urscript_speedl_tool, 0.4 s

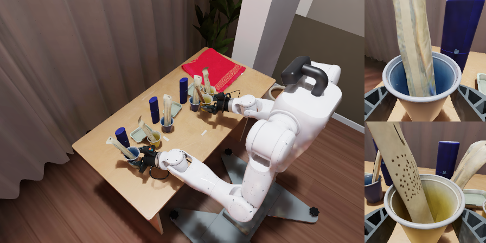R 117 963 901, -84 34 43, 45 -1 89, 59. L -244 1001 580, -89 34 30, 32 1 95, 61. Camera 1082, 0 78 62, 100 0 0

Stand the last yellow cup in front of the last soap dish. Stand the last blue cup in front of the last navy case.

speedl(in_tool([-0.025, -0.137, 0.160, 0.17, 0.01, -0.07]), a=5) # right
rq_move(105) # right
speedl(in_tool([-0.051, 0.028, 0.015, 0.07, -0.02, -0.03]), a=5) # left
rq_move(103) # left
